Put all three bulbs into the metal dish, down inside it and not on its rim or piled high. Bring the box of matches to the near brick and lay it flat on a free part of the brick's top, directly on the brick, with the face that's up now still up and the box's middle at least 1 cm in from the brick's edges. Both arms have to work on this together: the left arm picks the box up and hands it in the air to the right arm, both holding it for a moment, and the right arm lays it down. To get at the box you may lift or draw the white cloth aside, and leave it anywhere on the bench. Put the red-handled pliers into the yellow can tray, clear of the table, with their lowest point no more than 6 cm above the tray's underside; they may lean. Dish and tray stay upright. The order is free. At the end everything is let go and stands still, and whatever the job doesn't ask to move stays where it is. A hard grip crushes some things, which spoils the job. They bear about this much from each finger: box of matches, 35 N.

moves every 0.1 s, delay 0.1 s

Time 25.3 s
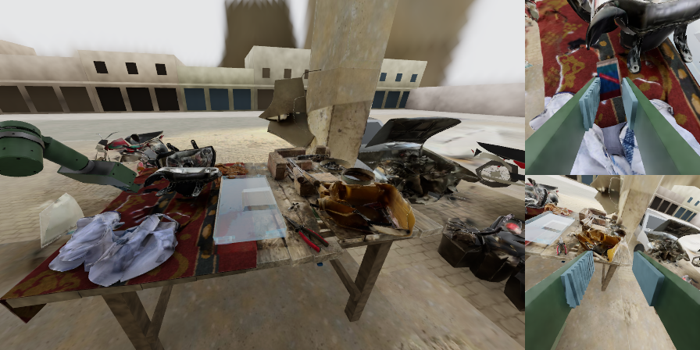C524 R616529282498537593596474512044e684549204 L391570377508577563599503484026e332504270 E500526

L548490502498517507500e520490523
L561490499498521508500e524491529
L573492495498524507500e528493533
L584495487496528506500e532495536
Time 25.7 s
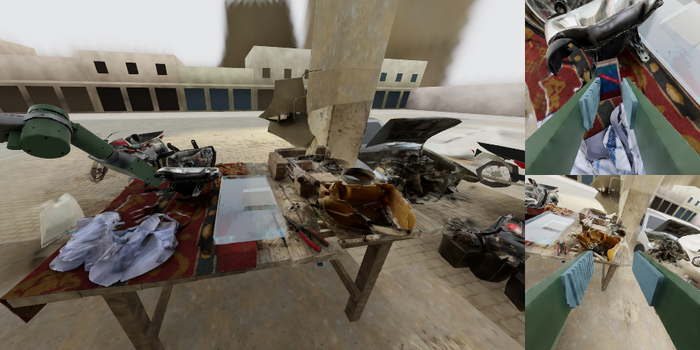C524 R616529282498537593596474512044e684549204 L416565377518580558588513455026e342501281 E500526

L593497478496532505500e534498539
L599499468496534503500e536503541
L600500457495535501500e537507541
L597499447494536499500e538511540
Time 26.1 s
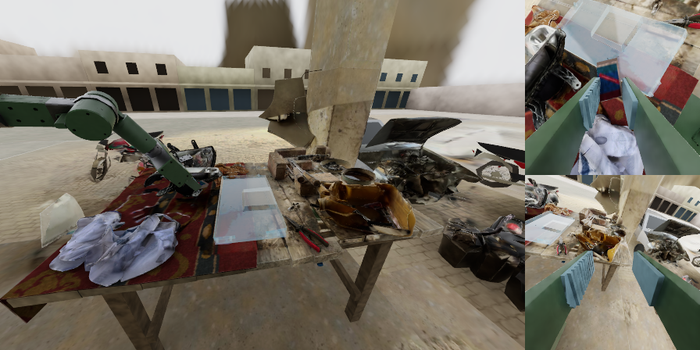C524 R616529282498537593596474512044e684549204 L457563364539584539555513417026e356502296 E500526

L590496440494535497500e537515538
L581493436494533494500e535517534
L568491436494531493500e532518530
L555488440495527493500e528518525
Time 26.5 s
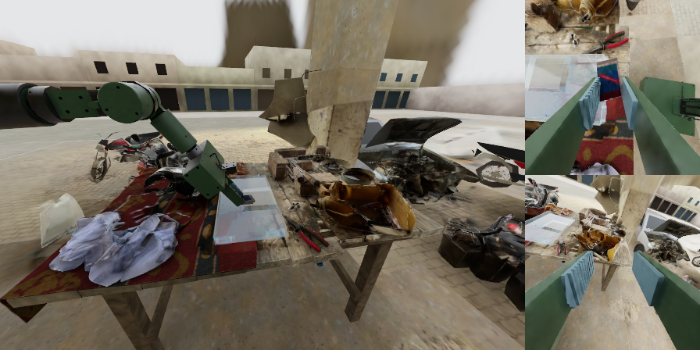C524 R616529282498537593596474512044e684549204 L492559338557582508508504400026e370508310 E500526

L541488449496522493500e523516520
L528490462496516494500e517512514
L515494478497509497500e511507508
L506498492499504499500e505503503
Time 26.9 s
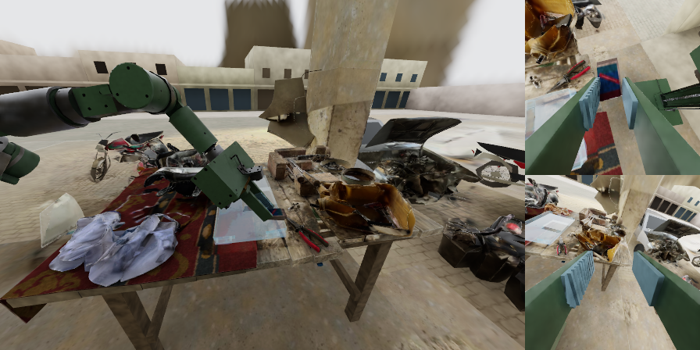C524 R616529282498537593596474512044e684549204 L504555322563577489484499401026e377513316 E500526

hold
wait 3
B505500500
B510501500
B515501500
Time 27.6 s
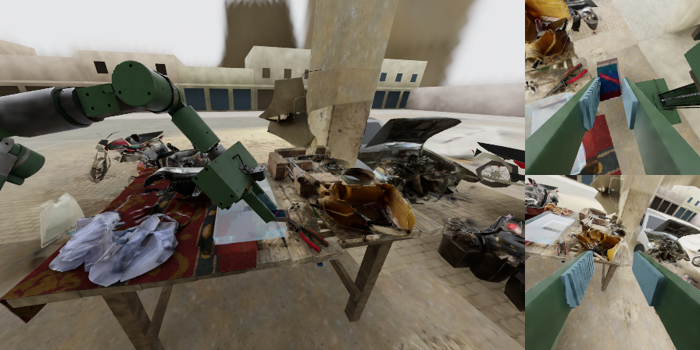C524 R616529282498537593596474512044e684549205 L505555322563577488483499402026e378513318 E500526

B518501500
B519501500
B519501500
B519501500
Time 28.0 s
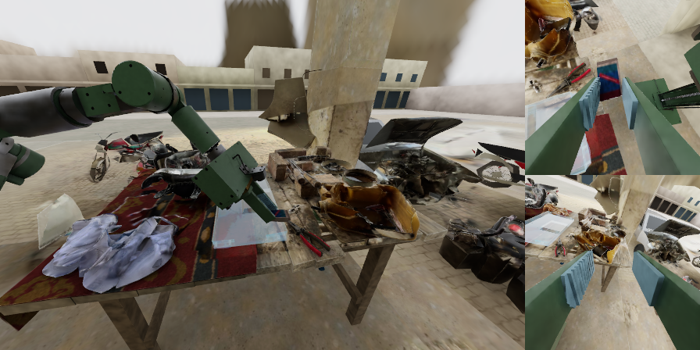C525 R616531286497537593596474513044e685552209 L504557325563577489484499401026e377516319 E500526

B519502500
B519502500
B519502500
B519502500
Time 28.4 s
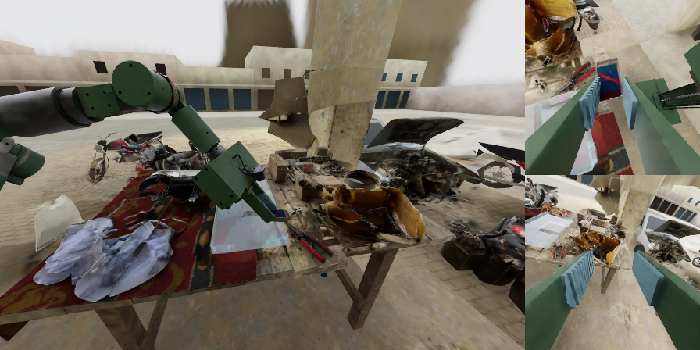C524 R613529288498537593596474513044e682550210 L502556327563577489483499401026e375514322 E500526

B519501500
B519501500
B519501500
B519502500
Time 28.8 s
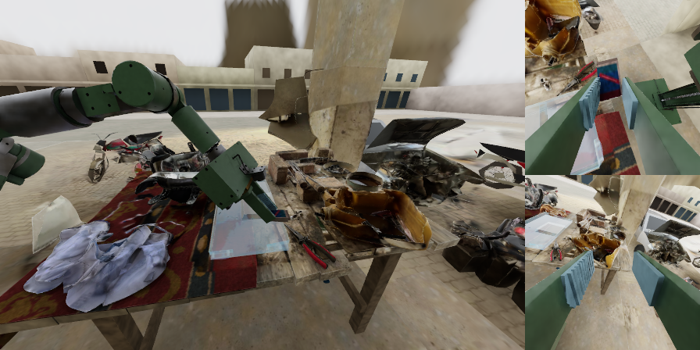C525 R615533290498537593596474512044e683554212 L504559330563577488483499402026e377518326 E500526

B519502500
B519502500
B519502500
B519501500
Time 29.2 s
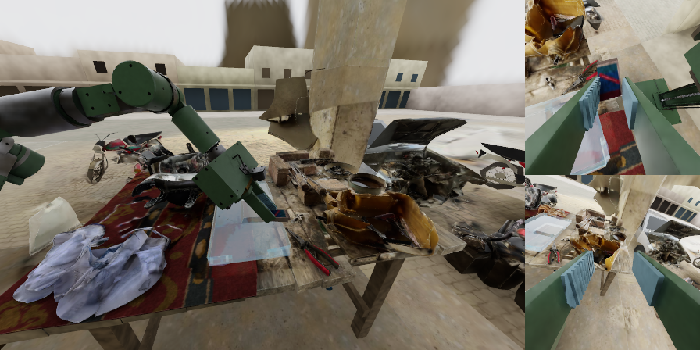C525 R616532286497537593596474513044e685553208 L505559325563577489483499401026e378517319 E500526

B519501500
B519501500
B519501500
B519502500
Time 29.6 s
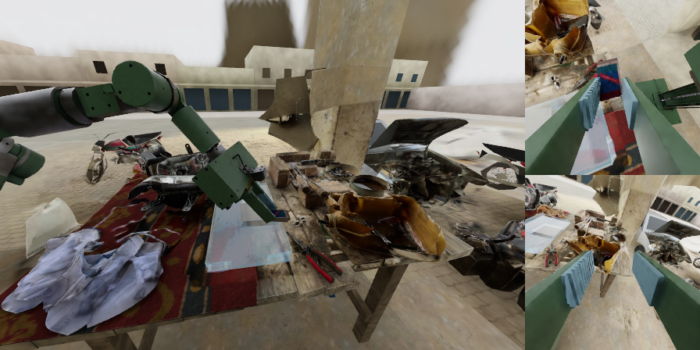C525 R616531285497537593596474513044e685552208 L505557324563577489484499401026e378516319 E500526

B519502500
B519502500
B519502500
B519501500
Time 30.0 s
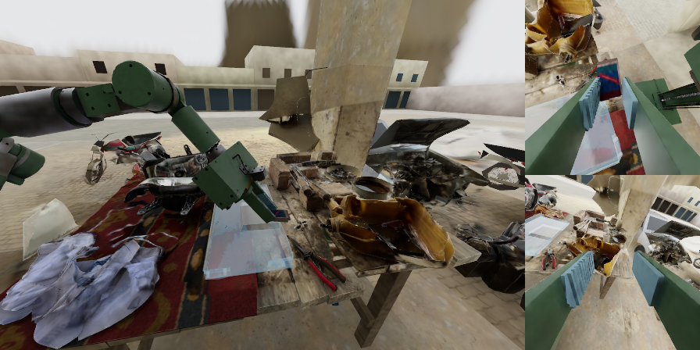C525 R616533283499537593596474511044e684554204 L505559324563577488482499402026e379518321 E500526

B519501500
B519501500
B519502500
B519502500
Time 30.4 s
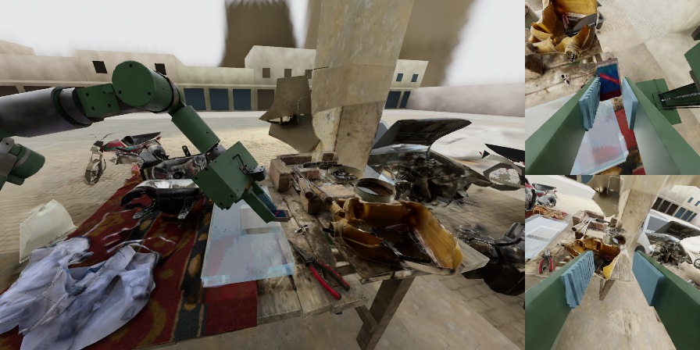C524 R616533281498537593596474513044e685553203 L504559320563577489483499401026e378518315 E500526

B519502500
B519502500
B519501500
B519501500
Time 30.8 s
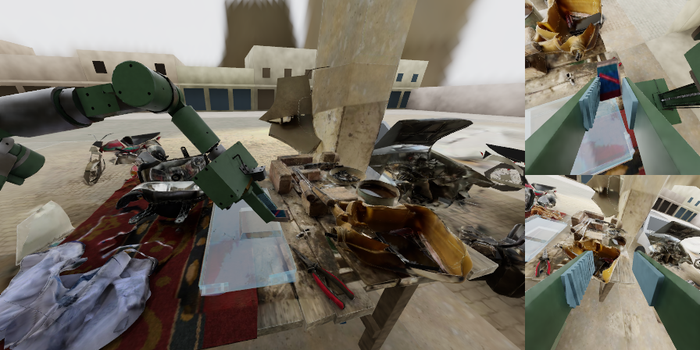C525 R617532284498537593596474512044e685552205 L505558323563577488483499402026e379516319 E500526

B519501500
B520501500
B520502500
B520502500
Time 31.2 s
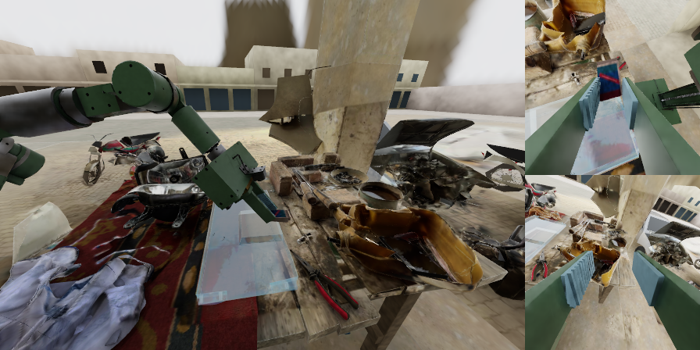C525 R619527290496537593595474514044e689548213 L507553328563577490485499401026e381512321 E500526

B519502500
B519502500
B519501500
B519501500
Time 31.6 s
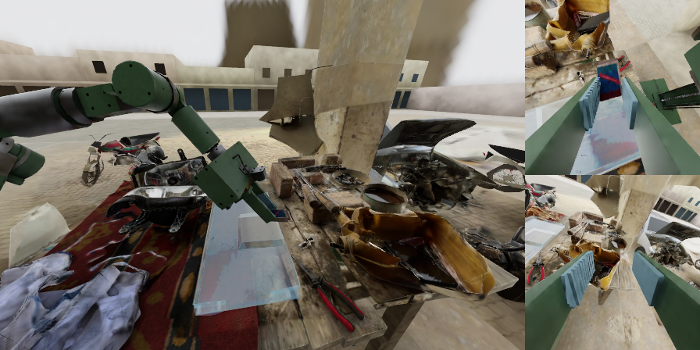C525 R617530286498537593596474513044e685551208 L505556325563577488483499401026e379515320 E500526

B519501500
B519502500
B519502500
B519502500
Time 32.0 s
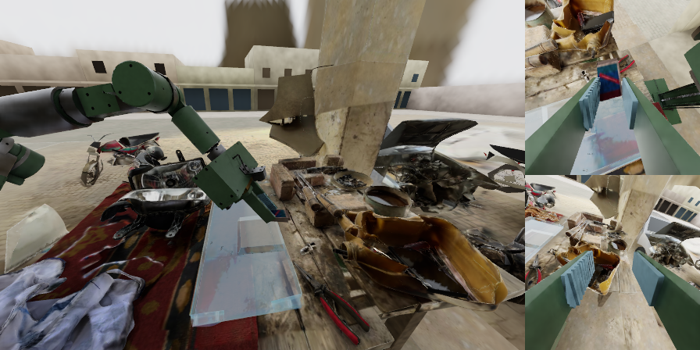C525 R615531286498537593596474513044e683551208 L503557325563577489483499401026e376515320 E500526

B519502500
B519501500
B519501500
B519501500
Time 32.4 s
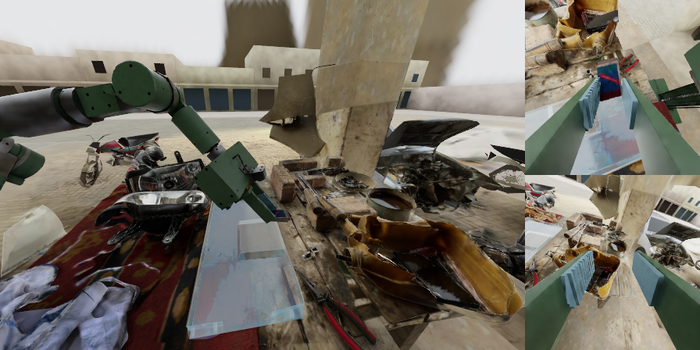C525 R617529288498537593596474513044e686550210 L506555328563577488483499401026e379514323 E500526

B519501500
B519502500
B519502500
B519502500
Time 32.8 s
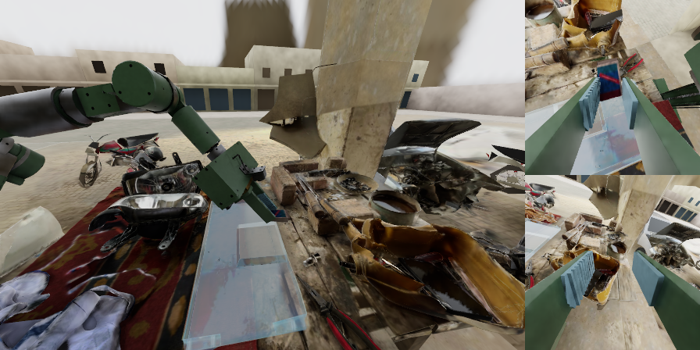C525 R622532285497537593595474514044e691552209 L510558323563577489484499401026e383516317 E500526

B519502500
B519501500
B519501500
B519501500
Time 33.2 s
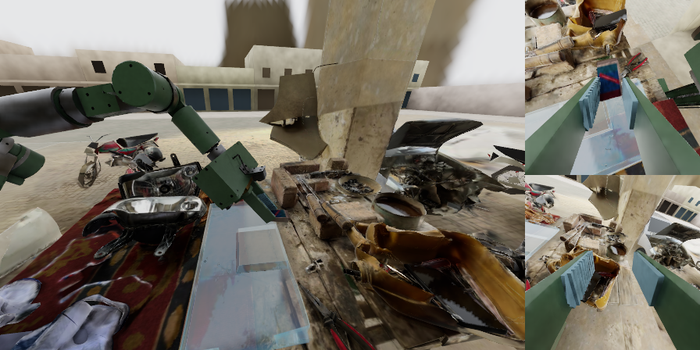C525 R616531283497537593596474513044e685552205 L505557322563577489484499401026e378516316 E500526

B519502500
B519502500
B519502500
B519502500
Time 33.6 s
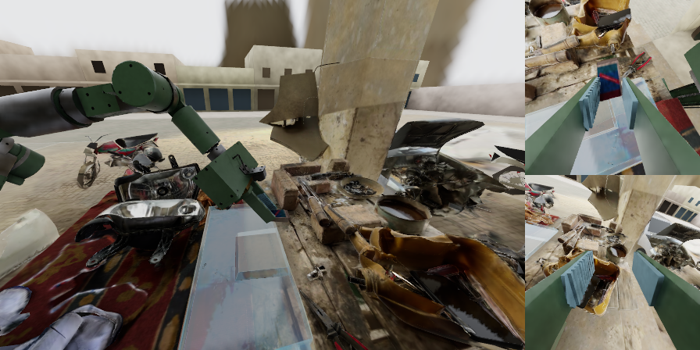C525 R613532283499537593596474512044e681552205 L502558323563577488482499402026e375516319 E500526

B519501500
B519501500
B519501500
B519501500
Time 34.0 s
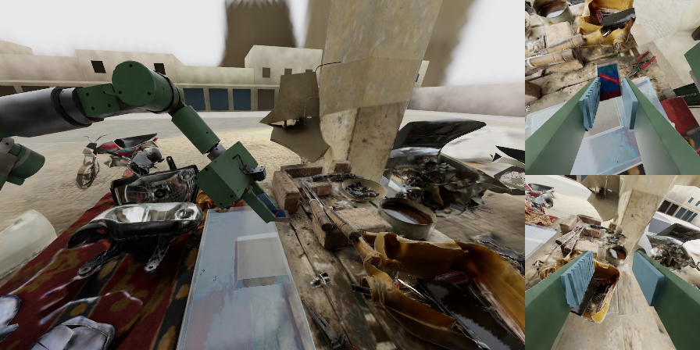C525 R616536289497537593595474514044e685556212 L504562327563577489484499401026e378520321 E500526

B519502500
B519502500
B519502500
B519502500
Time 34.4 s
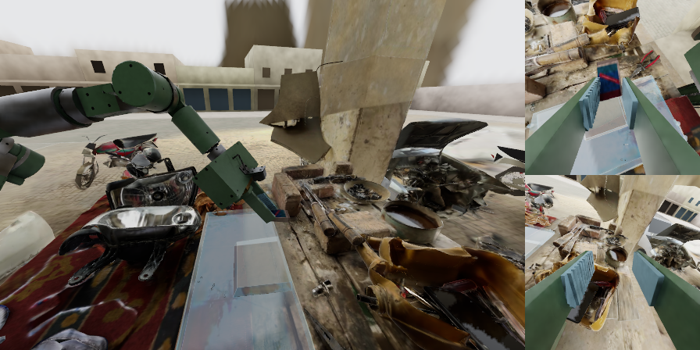C524 R616530286498537593596474513044e684551208 L504556326563577488483499401026e378515321 E500526

B519501500
B519501500
B520501500
B520502500
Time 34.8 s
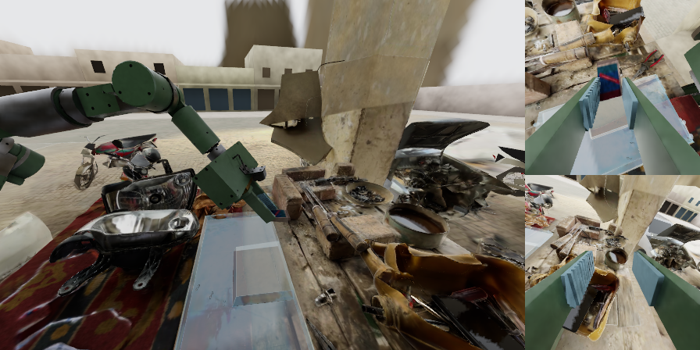C525 R617531285498537593596474513044e685551207 L505557324563577488483499401026e378516319 E500526

B520502500
B519502500
B519502501
B519501500
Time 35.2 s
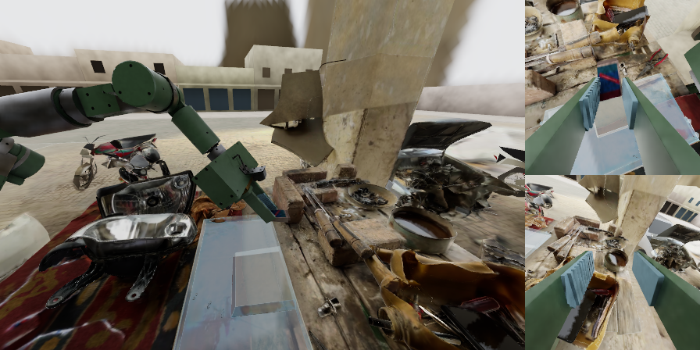C525 R617532291498537593596474513044e685553214 L505558330563577489483499401026e378517325 E500526

B519501500
B519501500
B519501500
B519502500
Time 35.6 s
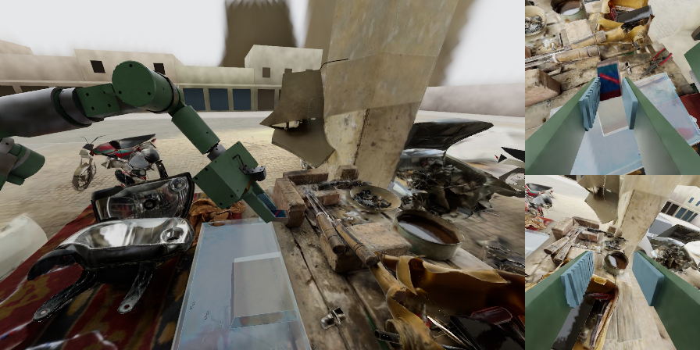C525 R616530290496537593595474514044e686550214 L504556328563577490485499401026e377514321 E500526

B519502500
B519502500
B519502500
B514501500
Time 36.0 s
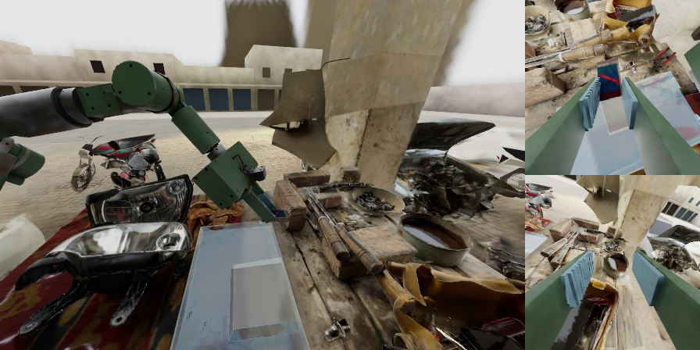C525 R617532287498537593596474513044e685553209 L505558326563577489483499401026e378517320 E500526

B509501500
hold
hold
hold
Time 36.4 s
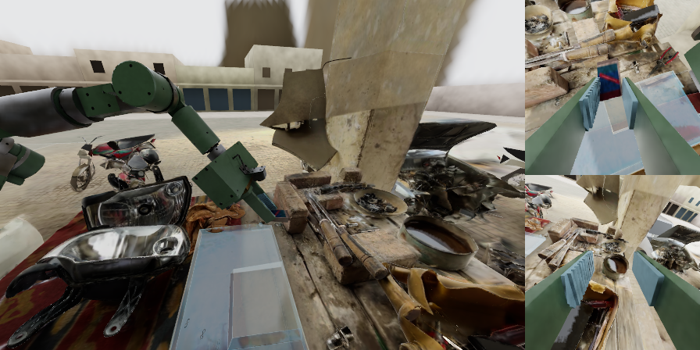C525 R616531285497537593596474513044e684550207 L504557324563577489484499401026e377516318 E500526

hold
R499500500e499498499
R496499501498498498500e498493497
R492499502495497496500e496484494
R487498503493496495500e493475492
R482497505492494494500e491469491
R477496508490492493500e488462493
